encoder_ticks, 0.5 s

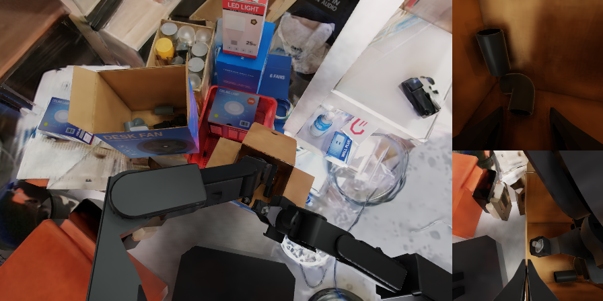R joints -56 31 72 -108 -62 5 54, 390 15 306, 19 66 -73, 96 -27 1, 2. L joints 80 -13 -112 74 -54 -36 30, 522 -1 190, 20 -25 -95, 25 95 -20, 49. Camera 349 86 976, 27 5 -96, 17 -99 0
1416,2405,2869,818,1344,2108,2658,2,2961,1905,768,2889,1436,1638,2394,49

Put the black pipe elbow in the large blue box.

1414,2401,2868,821,1337,2112,2658,0,2942,1915,765,2896,1423,1611,2343,7
